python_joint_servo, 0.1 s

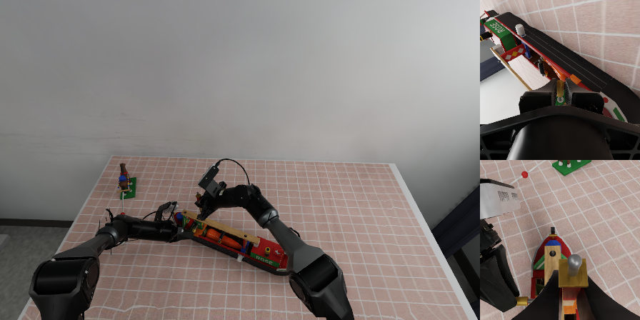R joints 35 126 -117 34 43 -49, 447 114 194, 32 69 -65, 92 -40 2, 10. L joints 7 110 -61 -70 58 61, 382 153 92, 23 -76 -61, 26 65 -72, 11. Camera -43 -37 890, 70 2 -71, 3 -100 0
right.servo_j([0.613, 2.198, -2.037, 0.585, 0.751, -0.848])
right.gripper.move(0.010)
left.servo_j([0.116, 1.917, -1.066, -1.226, 1.005, 1.064])
left.gripper.move(0.011)

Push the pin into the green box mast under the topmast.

right.servo_j([0.634, 2.214, -1.992, 0.643, 0.709, -0.910])
right.gripper.move(0.000)
left.gripper.move(0.000)
